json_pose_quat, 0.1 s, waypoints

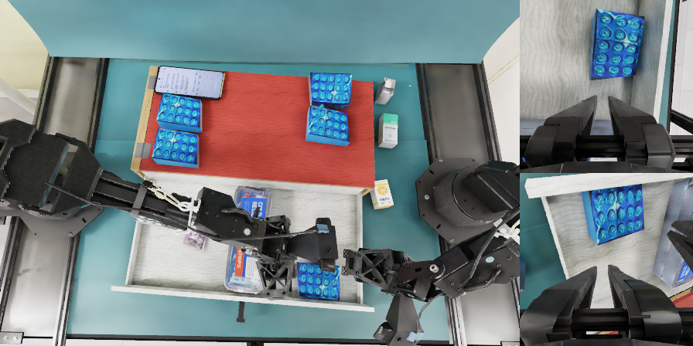R -151 -190 104, 10 40 -91, 11 91 40, 9. L -156 -59 85, -22 -35 -91, -97 -1 23, 12. Camera -163 5 806, 28 0 -96, 2 -100 1
{"right": {"position": [-0.151, -0.190, 0.104], "rotation": [0.036, 0.066, 0.976, 0.205], "gripper": 0.009}, "left": {"position": [-0.156, -0.059, 0.085], "rotation": [0.207, 0.708, -0.673, 0.044], "gripper": 0.012}}

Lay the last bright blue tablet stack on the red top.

{"right": {"position": [-0.167, -0.194, 0.096], "rotation": [0.043, 0.034, 0.980, 0.193], "gripper": 0.000}, "left": {"position": [-0.169, -0.062, 0.095], "rotation": [0.220, 0.724, -0.652, 0.046], "gripper": 0.017}}
